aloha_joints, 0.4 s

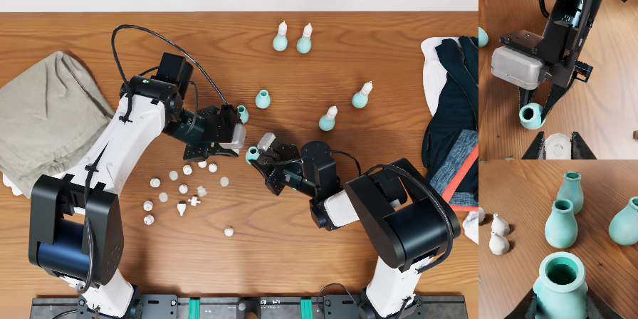R joints 24 112 28 56 -28 -14, 332 -14 46, 52 74 -43, 82 -57 0, 26. L joints -15 105 79 -58 48 84, 306 36 163, -13 -73 -67, -98 19 -2, 19. Camera 24 30 908, 33 -1 -94, 0 -100 1
[-0.261, 1.831, 1.371, -1.021, 0.840, 1.466, 0.19, 0.423, 1.954, 0.487, 0.971, -0.486, -0.243, 0.28]

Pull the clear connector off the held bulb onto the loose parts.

[-0.324, 1.757, 1.139, -0.816, 0.710, 1.384, 0.05, 0.342, 2.039, 0.641, 0.952, -0.430, -0.172, 0.17]
